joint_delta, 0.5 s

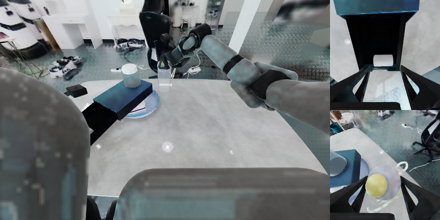R joints -56 7 -30 -75 30 58 -25, 683 55 167, 47 58 -67, 77 -64 -2, 78. L joints -61 116 -63 -133 54 44 -36, 319 370 114, 21 -16 -96, -57 -82 1, 75. Torso joints 469. Base. Camera 65 59 447, 70 -1 -72, -1 -100 0

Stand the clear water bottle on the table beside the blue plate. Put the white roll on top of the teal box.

R500500497504496497495512 L500500500500500500500502 B500500500
